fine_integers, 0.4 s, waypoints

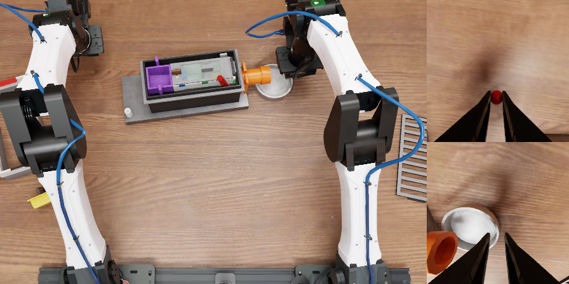R 487 -170 37, 1 -1 -100, 15 -99 1, 25. L 562 342 39, 40 7 -91, 14 -99 -1, 19. Camera 28 35 895, 31 -1 -95, 0 -100 1
48687,-16973,3750,31252,2354,102,2466,56187,34240,3908,-30255,-2015,-6394,1907

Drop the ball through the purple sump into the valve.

46169,-15493,10158,31295,2405,1388,2522,55826,28878,13382,-29959,-2136,-7940,0
